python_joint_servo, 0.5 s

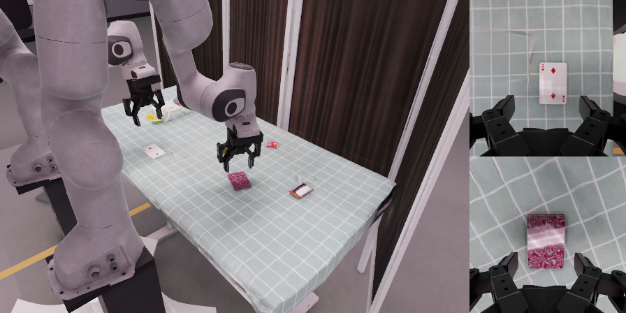R joints -3 11 8 -148 -3 158 74, 437 -210 53, -1 1 -100, -93 38 1, 69. L joints 7 -20 -27 -169 -45 148 64, 310 140 119, 0 -24 -97, -100 -3 0, 76. Camera -114 -869 679, 52 64 -56, 78 -63 0
right.servo_j([-0.058, 0.190, 0.135, -2.590, -0.058, 2.766, 1.298])
right.gripper.move(0.069)
left.servo_j([0.130, -0.345, -0.476, -2.947, -0.785, 2.582, 1.115])
left.gripper.move(0.076)

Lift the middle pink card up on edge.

right.servo_j([-0.053, 0.190, 0.130, -2.589, -0.059, 2.767, 1.302])
right.gripper.move(0.068)
left.servo_j([0.128, -0.401, -0.405, -2.932, -0.817, 2.485, 1.184])
